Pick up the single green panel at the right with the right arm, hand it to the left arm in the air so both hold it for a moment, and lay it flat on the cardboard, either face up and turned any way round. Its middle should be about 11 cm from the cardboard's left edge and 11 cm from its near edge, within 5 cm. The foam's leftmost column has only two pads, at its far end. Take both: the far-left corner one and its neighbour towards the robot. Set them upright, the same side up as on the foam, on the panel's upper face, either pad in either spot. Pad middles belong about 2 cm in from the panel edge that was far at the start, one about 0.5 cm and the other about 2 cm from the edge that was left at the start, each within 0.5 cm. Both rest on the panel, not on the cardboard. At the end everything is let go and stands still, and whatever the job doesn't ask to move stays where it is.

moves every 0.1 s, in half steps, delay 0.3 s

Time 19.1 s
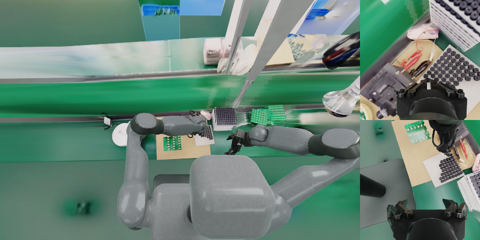C566 R570803342465593509526501596089e635658294 L529837380505594533578517440010e455715334

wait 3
L501486496
L501472494
L481466471499492496500
L457466451499484496500
L436476434497480494500
L429482429497478492500
L415490432497476492500
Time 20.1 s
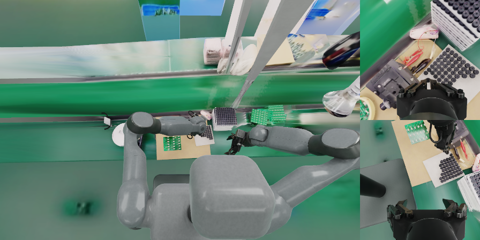C566 R570803342465593509526501596089e635658294 L526832376505594533581516444010e450712334

L413496434495476493500
L411500434495476493500
L407500435497476494500
L406504437495474495500
L404508442495474493500e402518428
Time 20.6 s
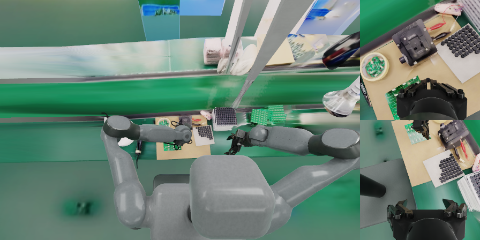C566 R570803342465593509526501596089e635658294 L505829361503595532592509463010e427710327

L413514458497476494500e414520428
L426516470497478494500
L464518490499488496500
L487524498
L502516498
